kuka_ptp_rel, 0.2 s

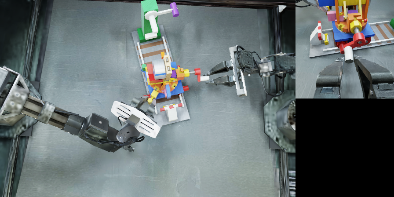R joints -56 -1 68 -74 -60 24, 111 -173 82, -13 92 -38, 99 14 0, 14. L joints -16 20 15 57 59 66, 29 6 86, 65 -35 -68, -47 -88 1, 13. Camera -184 7 948, 25 1 -97, 5 -100 1

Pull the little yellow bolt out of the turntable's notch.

R: PTP_REL {A1 6.41, A2 -3.15, A3 4.15, A4 12.00, A5 3.04, A6 -3.15}
R: GRIP(13.0)
L: GRIP(10.1)
